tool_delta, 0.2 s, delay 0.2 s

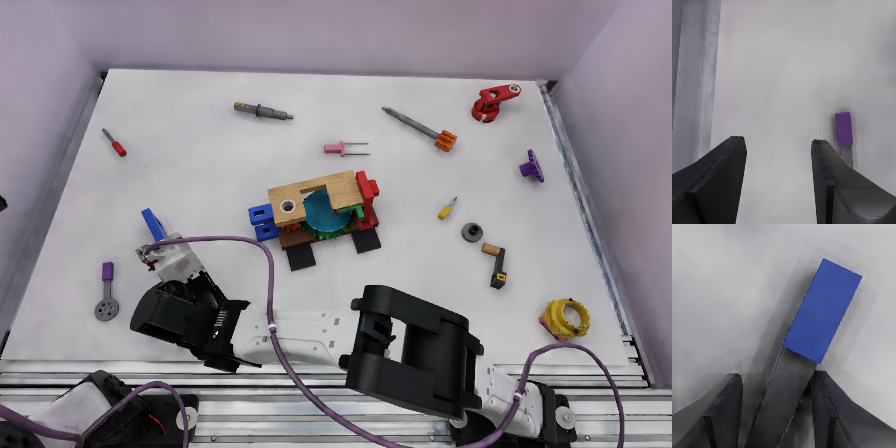R -232 684 204, -47 59 65, 80 -2 60, 30. L -461 456 262, -9 68 73, 99 3 10, 30. Camera 704, 3 89 46, 100 -3 0

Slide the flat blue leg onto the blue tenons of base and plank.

R542494513497511504501 L487508491498495498499
